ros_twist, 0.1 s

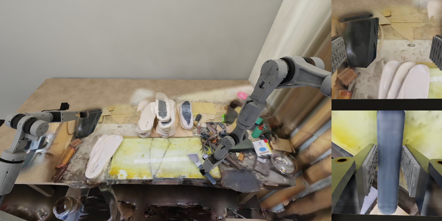R 422 -213 37, 10 7 -99, 56 -83 0, 26. L 593 430 292, 73 -1 -69, 1 -100 3, 81. Base. Camera 57 1 857, 71 0 -71, 0 -100 0

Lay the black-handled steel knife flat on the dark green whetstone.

right_twist: {linear: {x: 0.042, y: 0.026, z: 0.174}, angular: {x: 0.03, y: -0.10, z: 0.40}}
right_gripper: {position: 0.000}
left_twist: {linear: {x: 0.000, y: 0.000, z: 0.000}, angular: {x: 0.00, y: 0.00, z: 0.00}}
left_gripper: {position: 0.081}
cmd_vel: {linear: {x: 0.000, y: 0.000}, angular: {z: 0.00}}
